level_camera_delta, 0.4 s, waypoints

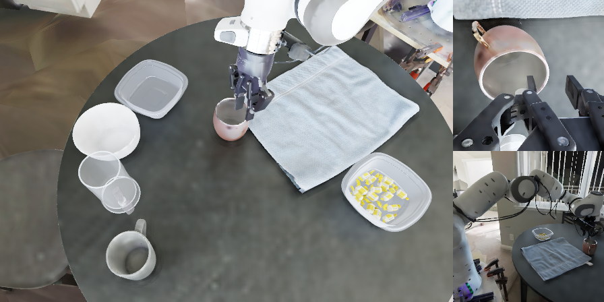R 39 630 435, -14 95 -28, 55 -17 -82, 40. Camera 763, 0 89 46, 100 1 0

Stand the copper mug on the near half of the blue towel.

R497539486500500500501
